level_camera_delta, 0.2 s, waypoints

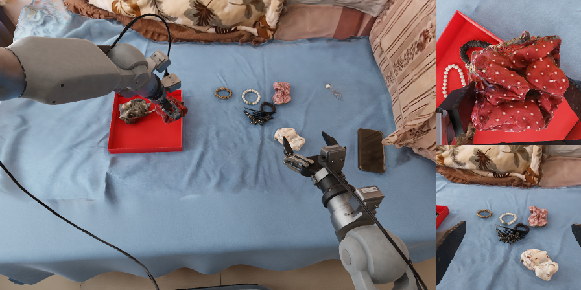R 234 566 326, -17 29 94, 98 0 18, 100. L -121 742 510, 20 95 24, 67 5 -74, 75. Camera 820, 4 89 46, 100 -4 0

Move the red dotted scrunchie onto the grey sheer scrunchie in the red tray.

L468490486500501504493
